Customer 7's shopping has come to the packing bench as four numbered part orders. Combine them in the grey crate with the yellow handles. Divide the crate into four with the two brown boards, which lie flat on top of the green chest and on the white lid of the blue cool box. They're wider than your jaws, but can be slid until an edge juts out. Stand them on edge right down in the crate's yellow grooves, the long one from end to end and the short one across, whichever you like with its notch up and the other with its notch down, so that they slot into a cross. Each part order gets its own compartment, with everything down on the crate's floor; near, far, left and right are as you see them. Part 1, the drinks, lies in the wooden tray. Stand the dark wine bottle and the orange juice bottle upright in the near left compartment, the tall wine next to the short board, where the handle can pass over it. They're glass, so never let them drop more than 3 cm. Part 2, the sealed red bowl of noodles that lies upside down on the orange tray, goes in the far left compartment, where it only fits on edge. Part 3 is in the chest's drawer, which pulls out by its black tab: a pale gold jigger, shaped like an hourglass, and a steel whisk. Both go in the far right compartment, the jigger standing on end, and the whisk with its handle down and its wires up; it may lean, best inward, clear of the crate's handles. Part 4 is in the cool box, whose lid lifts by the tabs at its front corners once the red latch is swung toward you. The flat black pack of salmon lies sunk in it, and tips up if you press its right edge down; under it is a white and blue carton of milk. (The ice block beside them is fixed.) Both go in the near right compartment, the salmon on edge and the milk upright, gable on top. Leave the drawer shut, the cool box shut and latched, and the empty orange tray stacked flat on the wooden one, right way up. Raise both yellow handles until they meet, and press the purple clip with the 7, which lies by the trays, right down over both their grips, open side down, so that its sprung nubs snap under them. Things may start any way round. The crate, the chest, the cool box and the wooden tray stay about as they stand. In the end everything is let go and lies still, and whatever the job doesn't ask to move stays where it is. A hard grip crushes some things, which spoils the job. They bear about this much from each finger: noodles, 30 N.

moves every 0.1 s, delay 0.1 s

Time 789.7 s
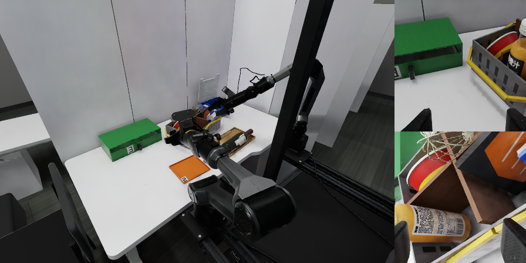C533 R523621485423559523563568537062 L484604409464541584591499540049

R526504500478513492500
R528503499478513492500
R529503498480513491500
R530503496480513491500
R531503495479514491500
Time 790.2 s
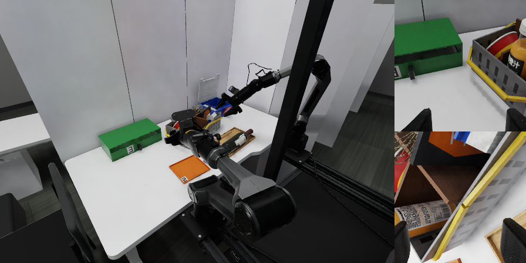C533 R533621485433572518573568503062 L484604409464541584591499540049

R532504495480513490500
R532505493480514490500
R531507491480514489500
R530508491481514489500
R529511490481514487500
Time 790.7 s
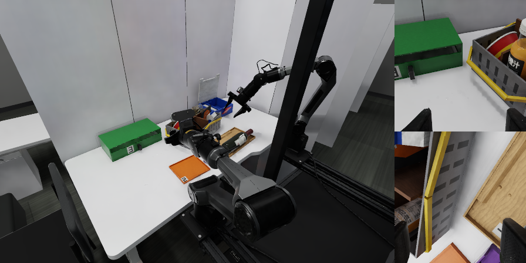C533 R545622484445583510578555472062 L484604409464541584591499540049

R528512490481514487500
R528514489481514486500
R529514488482513485500
R520511490487509489500
R519510490487508489500
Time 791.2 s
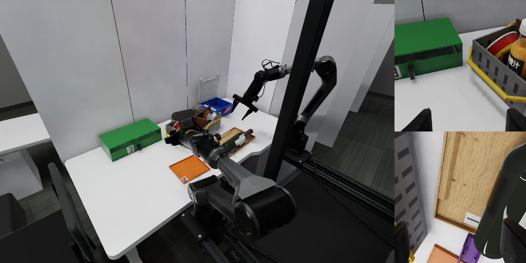C533 R555625481460592500578534447062 L484604409464541584591499540049

R517510491488507489500
R518511490488508488500
R515510490490506490500
R513508492491505491500
R512507493492504492500
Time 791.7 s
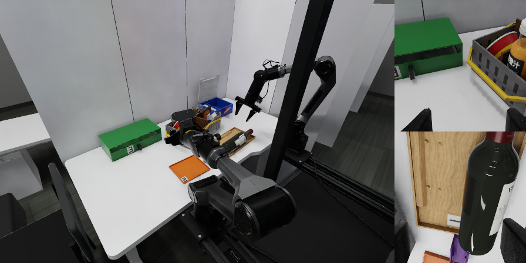C533 R560627479469595493574520436062 L484604409464541584591499540049

R512507493492504492500
R513508492492505492500
R513507492491505491500
R512507492492505492500
R509506493493503493500
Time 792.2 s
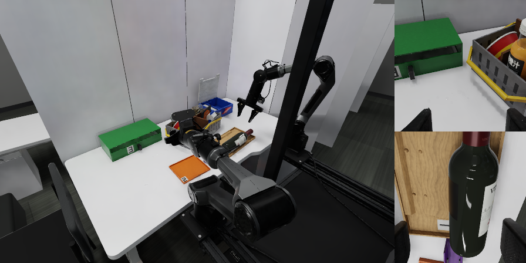C533 R564628478475596488572511431062 L484604409464541584591499540049

R506505495495501495500
R505505495496500496500
R504504496496500497500
R504504496496500497500
R504504495497500497500
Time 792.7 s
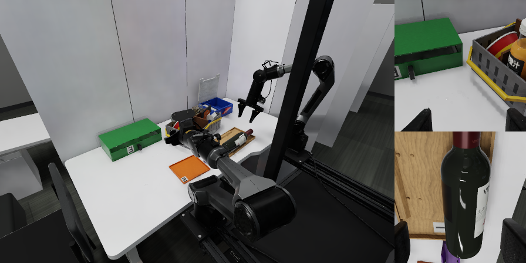C533 R565628477477596486570507429062 L484604409464541584591499540049

R503504496497500497500
R502503497
R501502498
hold
hold
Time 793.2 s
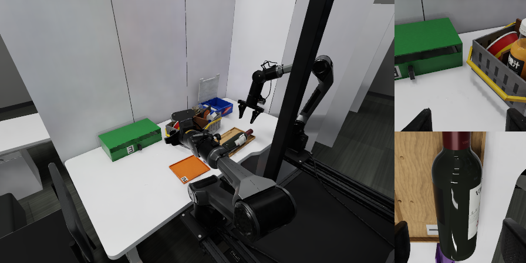C533 R566630476479596484570503429062 L484604409464541584591499540049

hold
R497514498501500501516
R493529495501500501516
R492534495501500501509
R490537496
R490537496
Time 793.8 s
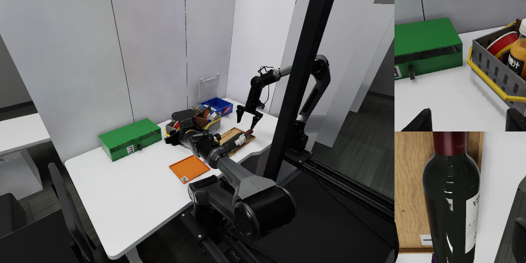C533 R565637474481597483570501429077 L484604409464541584591499540049

R491535496
R492531496
R494526497
R495522498
R496518499
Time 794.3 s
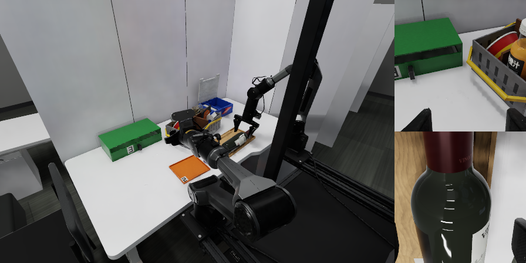C533 R562650472480597483570502428077 L484604409464541584591499540049

R496515499
R497512499
R498511499
R498510499
R498510499
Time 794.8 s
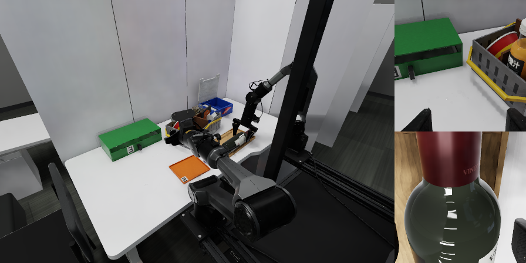C533 R561655472480596483570502428077 L484604409464541584591499540049

R498510499
R499507500
R500505500
R501503500
R501502500
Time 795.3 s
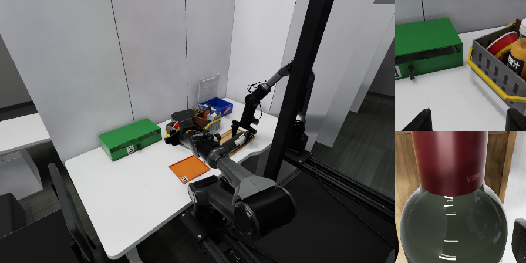C533 R560658471479596483570502428077 L484604409464541584591499540049

R501502500
R501502500
hold
hold
hold
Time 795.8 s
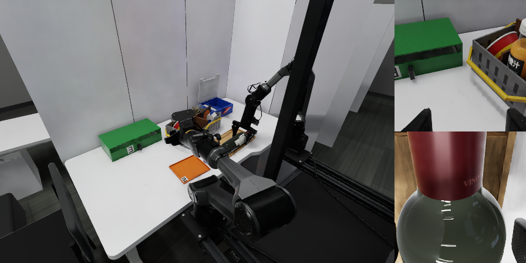C533 R561658471479597484570503429077 L484604409464541584591499540049

hold
hold
R500500500500500500460
R500500500500500500460
R500500500500500500460
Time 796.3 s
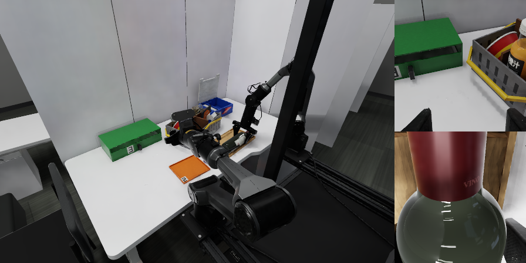C533 R560658471479597484570504429062 L484604409464541584591499540049

R500500500500500500460
R501500500500500500460
R500500500500500500460
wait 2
R500488499
R500476499
R498458503502499501490
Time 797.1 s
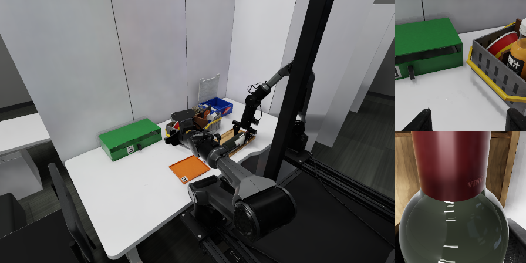C533 R561658471480597484570503429061 L484604409464541584591499540049

R494441508505497503490
R486444519512494508490
R482454528517491511490
R480464531520489511490
R478467533522488512490
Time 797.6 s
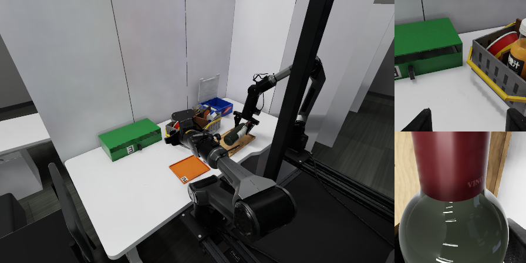C533 R561644475480598491576510436061 L484604409464541584591499540049

R474466534523487514490
R471463534524487515490
R469460533524486516490
R468458532524486517490
R467455530524486517490
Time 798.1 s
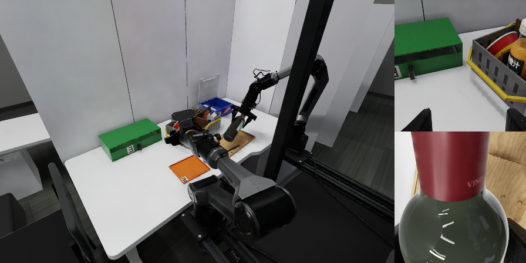C533 R556638485470595512586532459061 L484604409464541584591499540049

R466452529525486517490
R465448527525486517490
R465445525525486518490
R465442523524486518490
R465440521524485519490
